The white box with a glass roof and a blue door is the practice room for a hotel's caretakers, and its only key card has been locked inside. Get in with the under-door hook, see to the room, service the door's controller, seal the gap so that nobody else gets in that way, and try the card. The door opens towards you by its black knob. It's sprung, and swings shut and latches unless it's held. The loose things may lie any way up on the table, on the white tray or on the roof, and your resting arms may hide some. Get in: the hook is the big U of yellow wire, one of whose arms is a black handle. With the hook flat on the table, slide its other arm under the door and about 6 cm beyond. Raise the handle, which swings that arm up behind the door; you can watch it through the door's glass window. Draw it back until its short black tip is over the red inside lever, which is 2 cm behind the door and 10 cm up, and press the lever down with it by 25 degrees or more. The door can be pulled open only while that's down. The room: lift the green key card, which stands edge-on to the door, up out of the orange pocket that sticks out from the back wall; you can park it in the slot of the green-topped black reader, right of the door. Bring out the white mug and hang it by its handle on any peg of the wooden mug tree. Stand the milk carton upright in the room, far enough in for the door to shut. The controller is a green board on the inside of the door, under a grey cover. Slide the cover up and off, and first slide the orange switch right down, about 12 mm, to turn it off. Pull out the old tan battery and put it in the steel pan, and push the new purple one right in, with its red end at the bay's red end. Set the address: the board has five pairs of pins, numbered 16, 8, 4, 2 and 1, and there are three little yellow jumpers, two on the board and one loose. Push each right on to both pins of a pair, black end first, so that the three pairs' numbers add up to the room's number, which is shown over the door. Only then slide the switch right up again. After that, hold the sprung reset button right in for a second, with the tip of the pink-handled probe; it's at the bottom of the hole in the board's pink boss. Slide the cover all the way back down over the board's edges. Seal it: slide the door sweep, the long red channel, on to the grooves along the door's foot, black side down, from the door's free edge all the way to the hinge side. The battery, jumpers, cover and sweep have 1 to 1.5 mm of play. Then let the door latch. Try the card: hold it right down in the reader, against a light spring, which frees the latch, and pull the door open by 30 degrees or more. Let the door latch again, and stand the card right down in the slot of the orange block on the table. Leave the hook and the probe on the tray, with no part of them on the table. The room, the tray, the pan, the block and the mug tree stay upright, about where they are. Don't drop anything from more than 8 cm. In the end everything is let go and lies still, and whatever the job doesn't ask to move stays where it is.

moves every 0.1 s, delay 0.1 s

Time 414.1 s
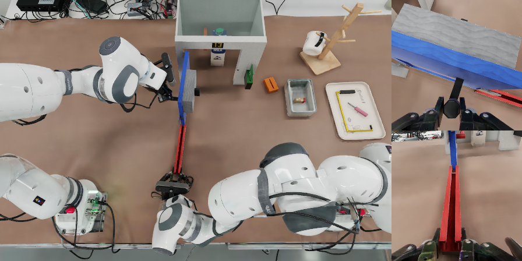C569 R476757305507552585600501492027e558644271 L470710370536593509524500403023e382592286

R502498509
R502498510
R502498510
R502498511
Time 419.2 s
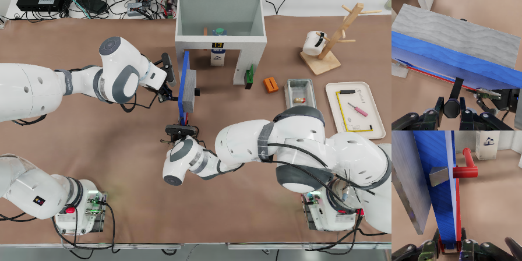C569 R482757361507552585600502491027e563639294 L470710370536593509523500403023e382592286

R497499508
R497499508
R497499508
R497499508
R497499508
R497499508
R497499508
R497499508
R497499508
R497499508
R497499508
R497499508500500499540
R497499508500500499540
R497499508500500499540
R497500505500500500540
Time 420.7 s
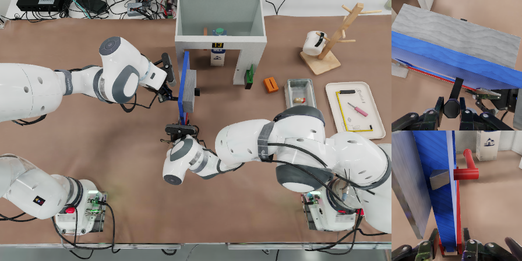C569 R483757363507551586600501491042e563639294 L470710370536593509523500403023e382592286

R495502498499500501529
R494503493500500501516
R495503491
R495503491
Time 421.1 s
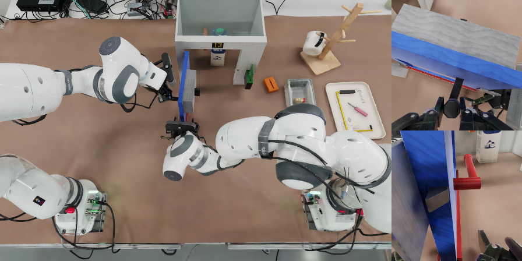C569 R483756366507551586600501491077e563639296 L470710370536593509523500403023e382592286

R495503491
R495503491
R495503491
R495503491
R496503492
R497503493
R500502491
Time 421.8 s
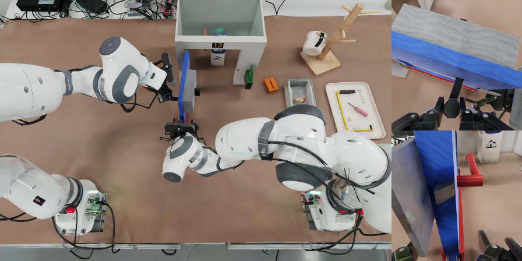C569 R482756364506551586600501492077e563639295 L470710370536593509523500403023e382592286

R503502488
R503498482
R504493478
R506486470
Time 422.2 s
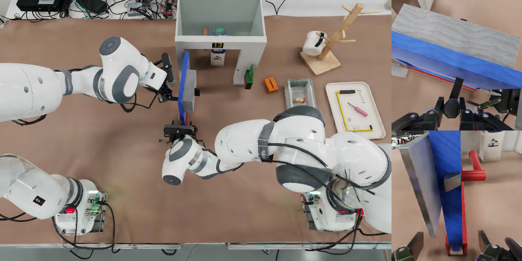C569 R480756360505551586600501494077e563639293 L470710370536593509523500403023e382592286

R507480465500503501500
R509474458499504501500
R512471454499504501500
R515475460499504500500
